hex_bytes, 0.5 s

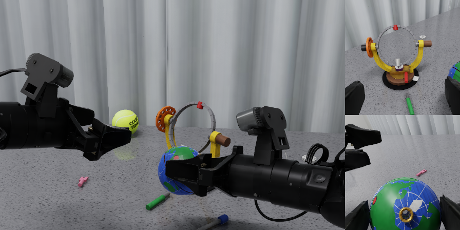R 24 267 554, -82 14 55, 57 32 76, 72. L -104 217 592, 69 24 68, 68 8 -73, 84. Camera 391, 0 32 95, 100 0 0

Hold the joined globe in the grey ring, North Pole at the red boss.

800800800800800800AD9736A008195827FDB97271
